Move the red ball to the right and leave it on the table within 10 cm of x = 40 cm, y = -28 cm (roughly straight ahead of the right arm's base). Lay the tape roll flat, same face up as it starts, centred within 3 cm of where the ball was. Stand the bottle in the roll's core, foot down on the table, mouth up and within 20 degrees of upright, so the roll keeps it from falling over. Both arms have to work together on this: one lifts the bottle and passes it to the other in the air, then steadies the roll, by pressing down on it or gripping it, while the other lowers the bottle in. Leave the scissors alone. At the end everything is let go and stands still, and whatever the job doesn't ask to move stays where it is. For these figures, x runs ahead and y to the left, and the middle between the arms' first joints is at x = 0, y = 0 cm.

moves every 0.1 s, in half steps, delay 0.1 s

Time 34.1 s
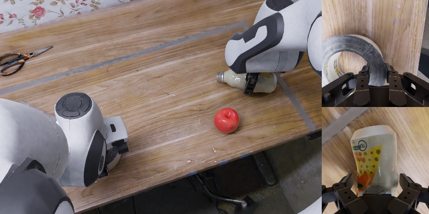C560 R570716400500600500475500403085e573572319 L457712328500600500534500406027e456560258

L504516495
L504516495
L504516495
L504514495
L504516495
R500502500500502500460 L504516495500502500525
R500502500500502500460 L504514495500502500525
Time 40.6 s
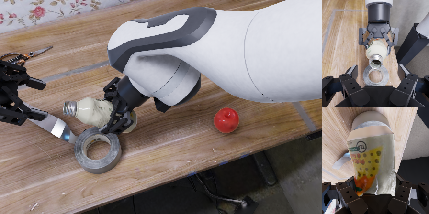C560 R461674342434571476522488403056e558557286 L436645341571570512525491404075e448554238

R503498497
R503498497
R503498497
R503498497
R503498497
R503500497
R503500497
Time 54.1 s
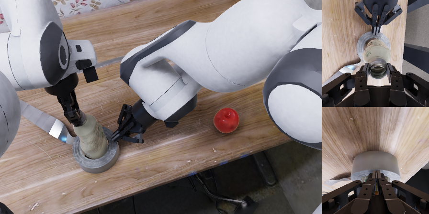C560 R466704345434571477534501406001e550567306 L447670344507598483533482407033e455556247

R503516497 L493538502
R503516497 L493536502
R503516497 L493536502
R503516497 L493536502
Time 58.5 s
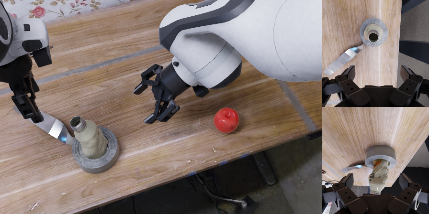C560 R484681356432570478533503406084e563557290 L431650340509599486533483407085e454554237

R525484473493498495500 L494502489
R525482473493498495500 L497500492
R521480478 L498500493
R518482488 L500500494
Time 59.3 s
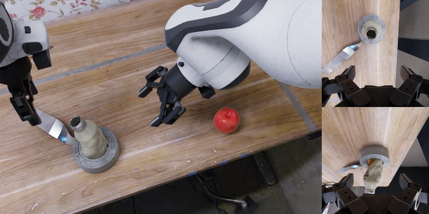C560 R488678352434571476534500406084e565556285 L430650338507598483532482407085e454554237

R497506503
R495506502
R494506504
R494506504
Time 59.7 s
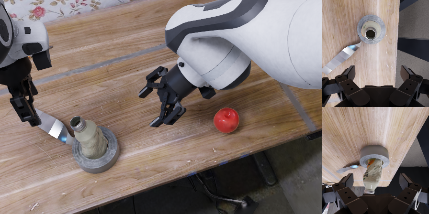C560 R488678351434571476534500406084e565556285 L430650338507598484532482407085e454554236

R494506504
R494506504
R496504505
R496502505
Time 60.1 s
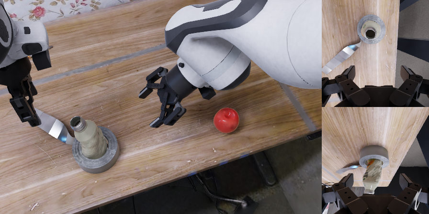C560 R488678351434571475534499406084e565556285 L430650338507598484533482407085e454554236

R495500507
R496498505
R497498503
hold
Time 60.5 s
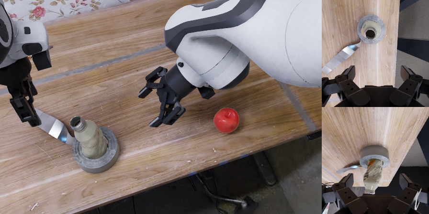C560 R488679352434571475534499406084e564556286 L430650338507598484533482407085e454554236

hold
hold
hold
hold
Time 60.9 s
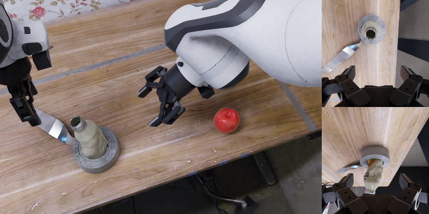C560 R488678352434571475534499406084e564556286 L430650338507598484533483407085e454554236

hold
hold
hold
hold
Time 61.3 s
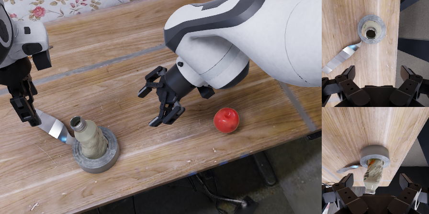C560 R487678352434571475534499406084e564556286 L430650338507599484533483407085e454554236

hold
hold
hold
hold
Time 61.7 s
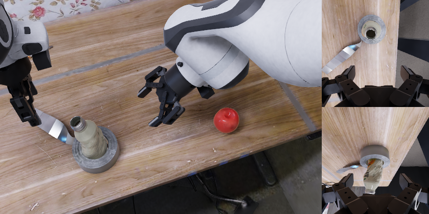C560 R487678352434571475534499406084e564556286 L430650338507599484533483407085e454554236

done
